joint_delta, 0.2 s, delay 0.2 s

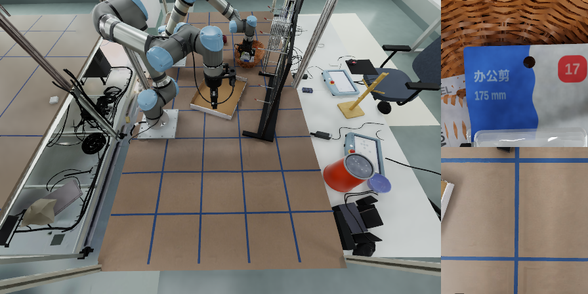R joints 53 -103 99 -87 -89 -37, 402 -504 357, 0 0 -100, 1 -100 0, 88. L joints -86 -124 -94 -53 95 113, 649 310 30, -3 8 -100, -94 34 6, 82. Camera 433 -1113 997, -1 48 -87, 100 -1 -1

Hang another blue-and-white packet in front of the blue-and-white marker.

L500540526436500500460
